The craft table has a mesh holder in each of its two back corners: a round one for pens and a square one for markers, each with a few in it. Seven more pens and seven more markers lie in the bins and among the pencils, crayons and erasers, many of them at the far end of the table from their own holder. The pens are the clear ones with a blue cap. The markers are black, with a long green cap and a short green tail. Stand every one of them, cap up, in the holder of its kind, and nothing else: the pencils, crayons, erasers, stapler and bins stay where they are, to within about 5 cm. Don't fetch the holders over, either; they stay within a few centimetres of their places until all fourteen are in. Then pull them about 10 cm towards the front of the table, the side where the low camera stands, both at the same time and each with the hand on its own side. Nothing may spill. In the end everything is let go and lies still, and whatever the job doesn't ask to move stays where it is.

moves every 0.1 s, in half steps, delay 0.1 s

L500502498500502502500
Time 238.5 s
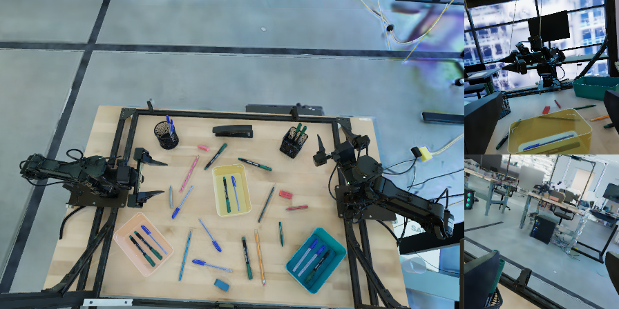C564 R589709375472500596591468527080 L450704326599490492494518402080

L504508490500504510500
L505512480501508518500
L504518468499514528500
L504524460500518536500
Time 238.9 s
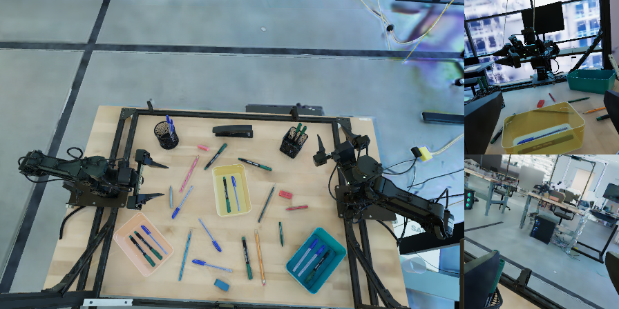C564 R589709375472500596591468527080 L450706322599501487487518402080

L502530450502522544500
L497536442504524550500
L491538438507524556500
L483542437511524560500
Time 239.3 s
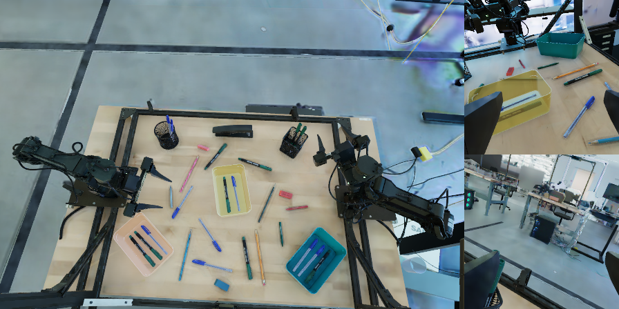C564 R589709375472500596591468527080 L449711313592530474469513406080

L475542435513524561500
L467544438517524563500
L461542440521522563500
L457540444525520561500
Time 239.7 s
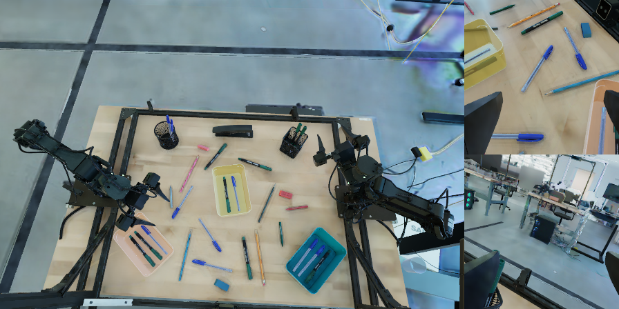C564 R589709375472500596591468527080 L443720301565568466450505413080

L451536448527518557500
L450530456529516555500
L450528462530516551500
L452522468530514545500
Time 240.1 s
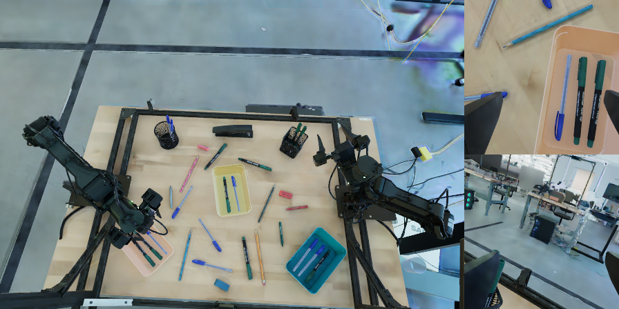C564 R589709375472500596591468527080 L433727291529593477440499420080

L455518474530512537500
L461514480528508531500
L467510486523506525500
L475506489517504517500
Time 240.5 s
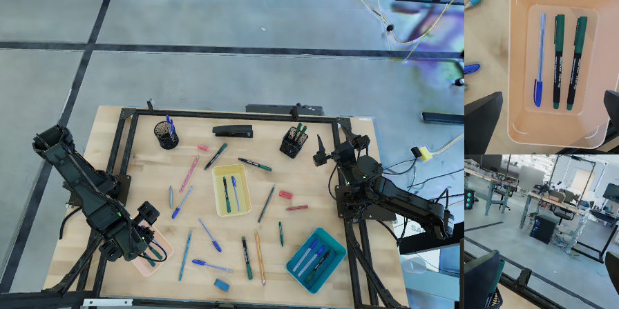C564 R589709375472500596591468527080 L425730287504600495434499425080

L486504495510504510500
L496502498
hold
hold
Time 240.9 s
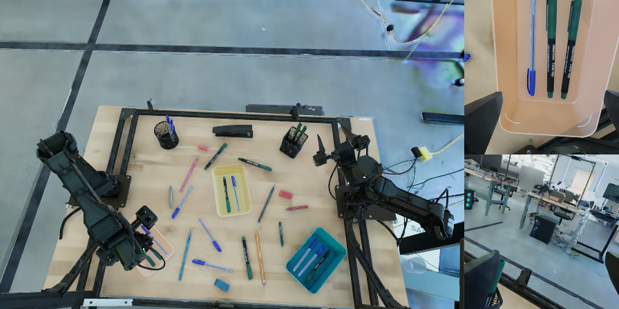C564 R589709375472500596591468527080 L422731286498600502433500426080

hold
hold
L496510502500500500460
L494522502500500500460
L494528502500500500460
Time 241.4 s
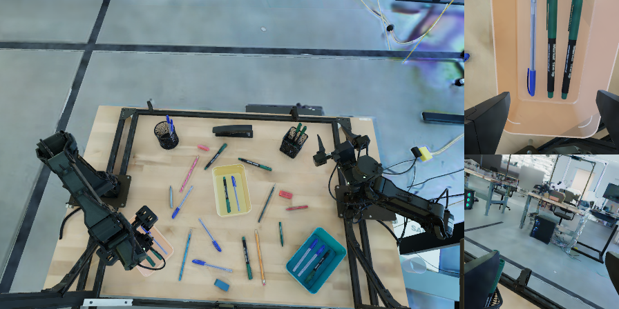C564 R589709375472500596591468527080 L422732286497600502433500426058

L494528504500500500474
L492528504500500500486
L494528504
L494526502
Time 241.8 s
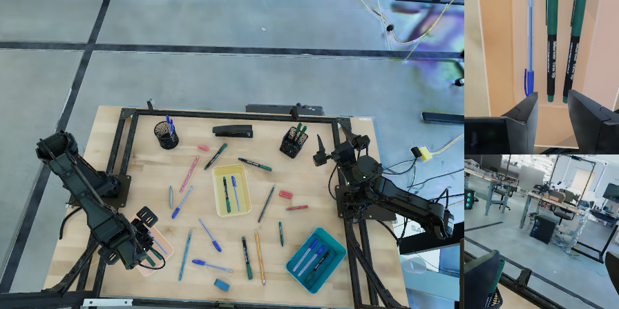C564 R589709375472500596591468527080 L421738287497600502432500426022

L494526502
L494528502
L496528502
L496528502
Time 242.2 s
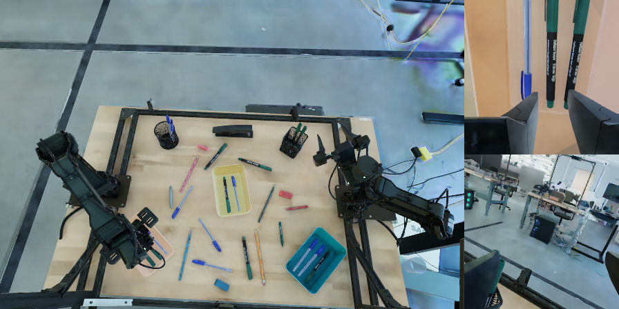C564 R589709375472500596591468527080 L420743287498600502432500426022

L496530502
L496530502
L498530502
L498528502
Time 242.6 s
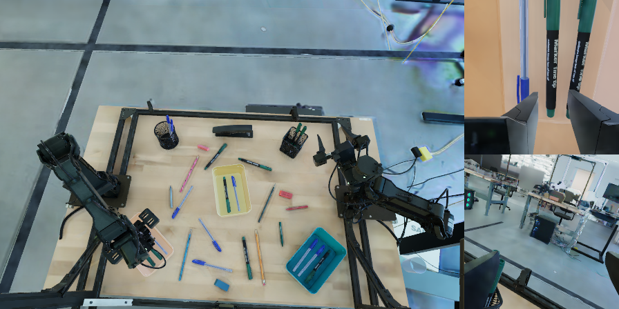C564 R589709375472500596591468527080 L419749288498600502432500426022

L500528500
L500530500
L498530502
L498524502
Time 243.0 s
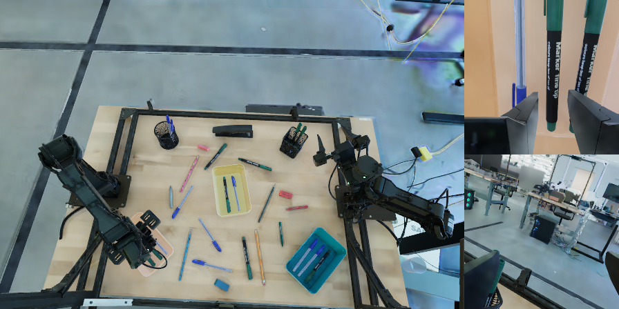C564 R589709375472500596591468527080 L419754288498600502432500426022

L500518500
L500516500
L500514500
L498508500
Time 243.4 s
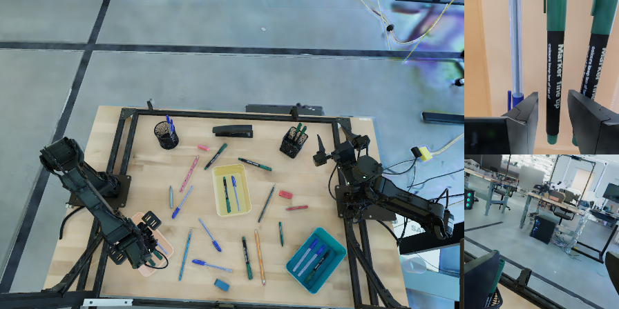C564 R589709375472500596591468527080 L419758288498600502433500426022

hold
L500500500500498500478
L500500502500500500478
L500500500500500500490
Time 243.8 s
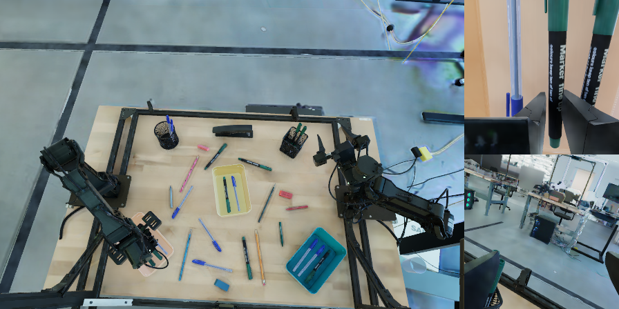C564 R589709375472500596591468527080 L419759288498600502433500426011

L498502500500500500491
L502488500500500500491
L500478502
L502470498
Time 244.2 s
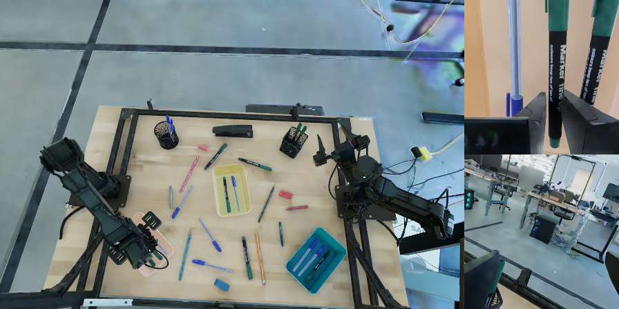C564 R589709375472500596591468527080 L419757288498600502433500426011

L500470500
L502470498
L500470500
L500470500
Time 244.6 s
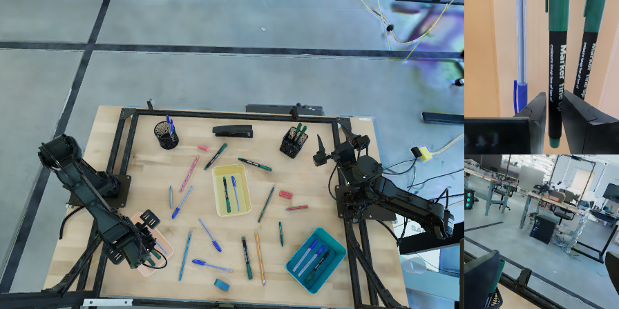C564 R589709375472500596591468527080 L419752288497600502433500426011

L500470498
L500470498
L500470500
L502468500
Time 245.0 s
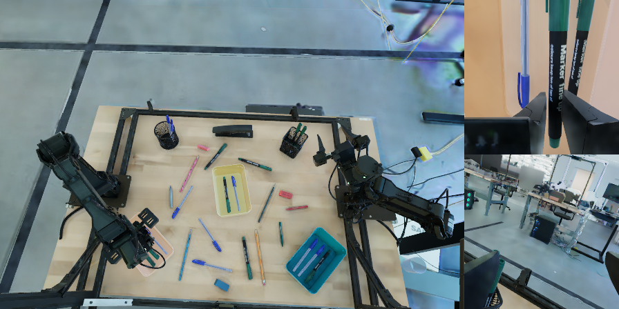C564 R589709375472500596591468527080 L419746288497600502432500426011

L502470500
L500470498
L500470500
L502470500
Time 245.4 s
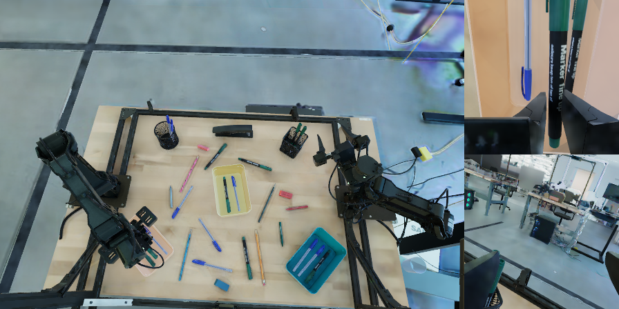C564 R589709375472500596591468527080 L419740288497600502432500426011

L506472500
L508474498
L508472500
L504484500
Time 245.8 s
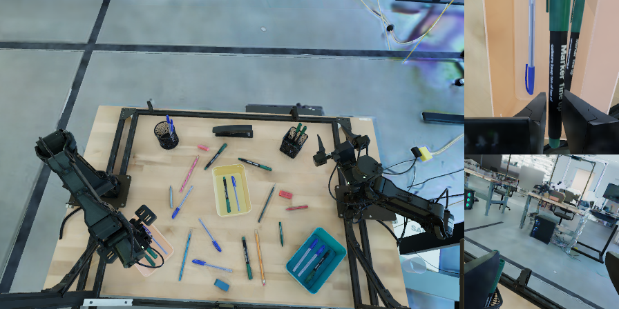C564 R589709375472500596591468527080 L421734287497600502433500426011

L502494500
hold
hold
L508500498498498498491
L532500490492492492491
